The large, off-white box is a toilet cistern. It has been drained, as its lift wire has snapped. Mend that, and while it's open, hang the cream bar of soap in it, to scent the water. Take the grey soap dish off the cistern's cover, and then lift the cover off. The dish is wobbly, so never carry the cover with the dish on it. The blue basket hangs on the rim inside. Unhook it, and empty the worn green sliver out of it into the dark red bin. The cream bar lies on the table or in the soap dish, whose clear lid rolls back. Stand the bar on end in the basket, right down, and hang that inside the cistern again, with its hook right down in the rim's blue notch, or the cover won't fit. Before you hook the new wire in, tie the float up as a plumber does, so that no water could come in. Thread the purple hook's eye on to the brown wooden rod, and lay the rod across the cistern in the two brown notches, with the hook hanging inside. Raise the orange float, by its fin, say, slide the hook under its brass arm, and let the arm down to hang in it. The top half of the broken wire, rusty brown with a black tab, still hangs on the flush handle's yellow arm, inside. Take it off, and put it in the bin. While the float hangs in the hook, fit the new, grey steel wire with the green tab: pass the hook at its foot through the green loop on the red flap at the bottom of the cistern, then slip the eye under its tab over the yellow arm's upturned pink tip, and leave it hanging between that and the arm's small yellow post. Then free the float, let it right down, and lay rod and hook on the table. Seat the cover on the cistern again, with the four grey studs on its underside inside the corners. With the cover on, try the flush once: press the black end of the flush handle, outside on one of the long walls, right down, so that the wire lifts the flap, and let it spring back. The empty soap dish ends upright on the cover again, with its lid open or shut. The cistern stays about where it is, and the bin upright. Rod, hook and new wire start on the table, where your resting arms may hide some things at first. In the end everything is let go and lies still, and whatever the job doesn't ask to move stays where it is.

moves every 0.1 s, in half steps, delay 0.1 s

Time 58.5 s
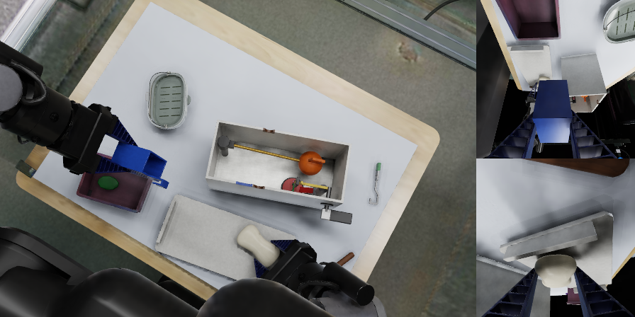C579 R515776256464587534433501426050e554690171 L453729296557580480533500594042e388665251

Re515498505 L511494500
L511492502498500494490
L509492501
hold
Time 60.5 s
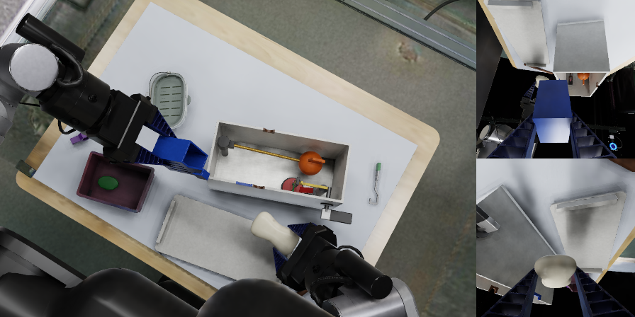C579 R523751263472589536448517417050e564688173 L472724298565570471533509594042e396671262

R536450527512482480490 L545490506492500495490
R531458525511486483490 L538492505492502497490
R531458525511484483490 L538494505492500497490
R538452526510480481490 L547490506492500497490
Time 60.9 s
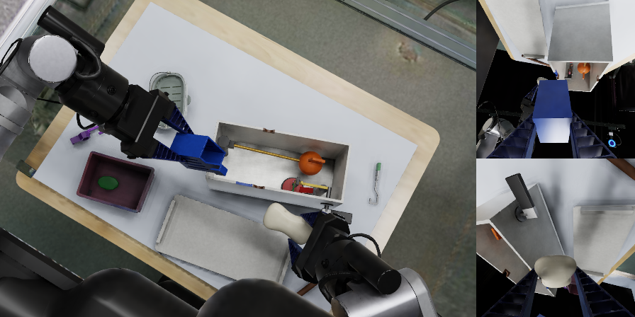C579 R530742268478589540461529413050e570686177 L480722299567566467533513593042e401673266

R531456525510484486490 L538492505494500496490
R531458525511486483490e517492521 L538492505494500496490
R536452527512482480490e521490526 L545492504490500495490
R532456526509484484490 L538490505494502496490
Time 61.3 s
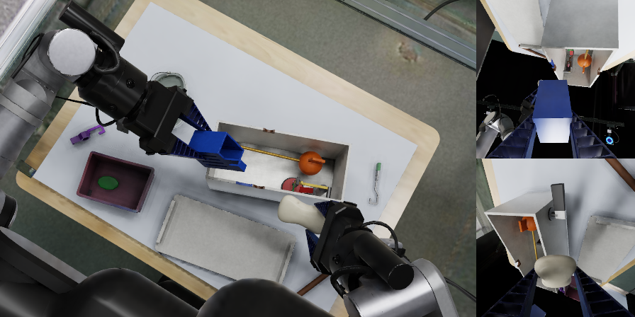C579 R536733272484589543476539411050e576683182 L489720300569562464533517593042e406675270

R533456524509486484490 L539492507494500496490
R536450527512482480490 L545492506492500497490
R533458524511484483490 L538492505492500497490
R533458524509484484490 L538492505492500497490
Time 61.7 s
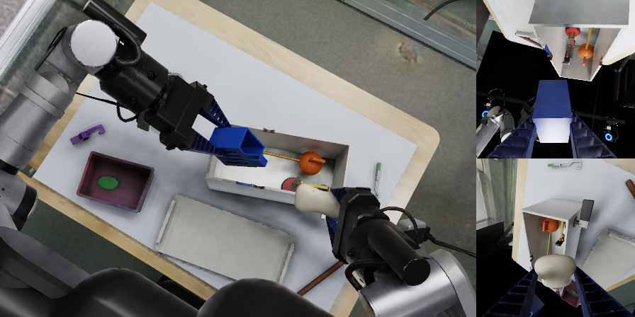C579 R543723278489587549494549413050e582679188 L498718301571557460534521592042e413677275

R538450526510482481490 L546494504492500497490
R533456526511486483490 L539494502494502496490
R530458523511486483490e515484516 L539496502492500497490
R535450525510482481490e520480518 L546494502490500495490
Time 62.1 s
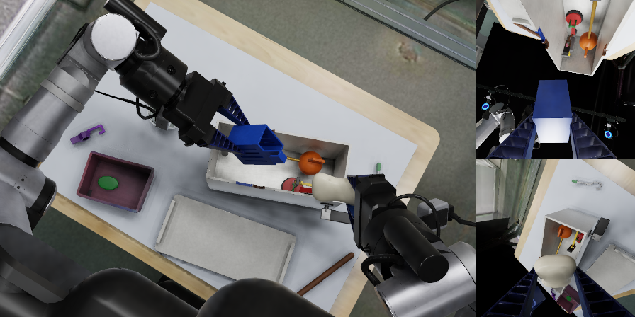C579 R549715282493585553509553416050e587675191 L506717302573554457535525590042e418678278

R533456524510486486490 L539494500492500497490
R533456526511486483490 L539498500494500496490
R536450527512482480490 L546500497492500495490
R531456525509486484490 L539500496492500497490
